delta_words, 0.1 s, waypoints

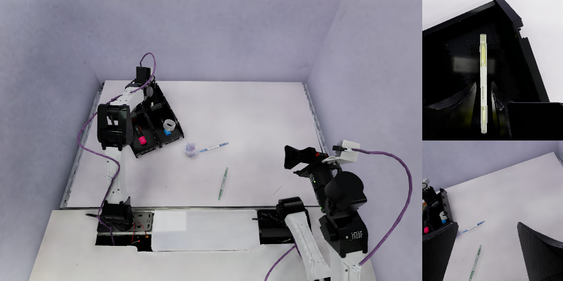R 281 605 325, -7 9 99, 93 38 3, 82. L -284 901 771, -7 74 67, 99 0 10, 20. Camera 942, 2 86 51, 100 -2 0

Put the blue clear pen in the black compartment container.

R right 0 tipaway 0 L left 1 up 18 away 8 tipaway 3 ccw 1
